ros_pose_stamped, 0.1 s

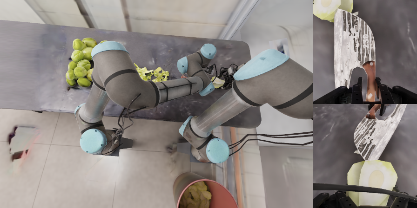R 475 -430 19, -7 46 -88, 99 14 -1, 78. L 466 -228 55, 0 0 -100, -93 37 0, 27. Camera 5 6 896, 30 1 -95, 7 -100 2
right_pose: {position: {x: 0.4747, y: -0.4303, z: 0.0186}, orientation: {x: -0.636, y: -0.733, z: -0.156, w: 0.185}}
right_gripper: {position: 0.0781}
left_pose: {position: {x: 0.4660, y: -0.2282, z: 0.0546}, orientation: {x: 0.563, y: -0.827, z: -0.002, w: 0.000}}
left_gripper: {position: 0.0273}

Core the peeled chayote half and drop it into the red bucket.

right_pose: {position: {x: 0.4747, y: -0.4305, z: 0.0185}, orientation: {x: -0.636, y: -0.733, z: -0.155, w: 0.185}}
right_gripper: {position: 0.0383}
left_pose: {position: {x: 0.4684, y: -0.2062, z: 0.0566}, orientation: {x: 0.563, y: -0.827, z: 0.000, w: 0.001}}
left_gripper: {position: 0.0000}
